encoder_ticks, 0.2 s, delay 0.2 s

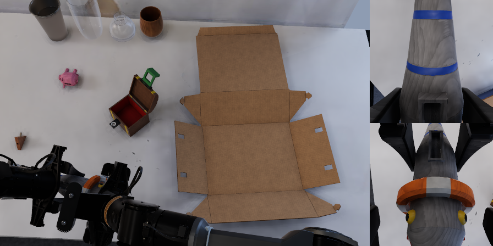R joints 71 107 -87 -19 42 4, 149 175 170, 34 48 -81, 94 -18 28, 99. L joints 17 64 -33 -35 65 -40, 181 249 124, 19 -44 -88, 94 -18 30, 54. Camera -3 3 857, 44 1 -90, 5 -100 2
2851,3264,1053,1832,2527,2090,99,2243,2779,1678,1651,2789,1591,54

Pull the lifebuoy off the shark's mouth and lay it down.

2840,3310,1040,1821,2490,2096,97,2243,2779,1678,1651,2789,1591,38
